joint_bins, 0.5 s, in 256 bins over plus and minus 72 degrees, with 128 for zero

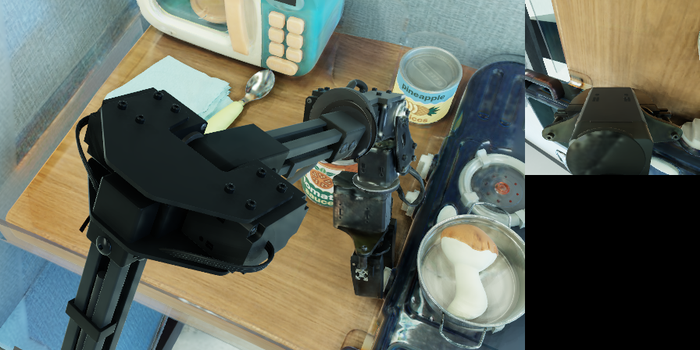R joints -13 27 7 -22 75 -100, 298 -124 28, -42 -29 -86, 89 6 -46, 38. Camera 33 -148 594, 46 25 -85, 48 -88 0

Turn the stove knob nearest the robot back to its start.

125 111 152 130 90 134 195
